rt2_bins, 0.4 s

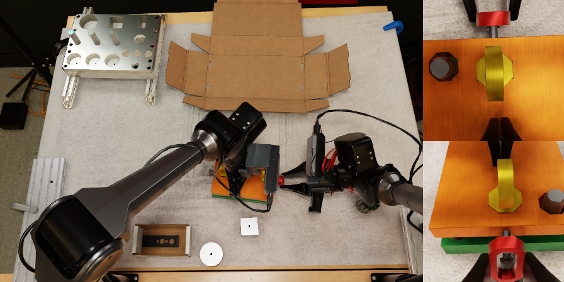R 237 -87 31, 11 81 -57, 99 -14 -1, 22. L 249 5 60, -4 -25 -97, -99 14 1, 0. Camera 11 33 853, 37 6 -93, 0 -100 -7

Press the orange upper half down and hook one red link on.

0 128 133 127 145 124 129 255 128 128 128 128 128 128 255
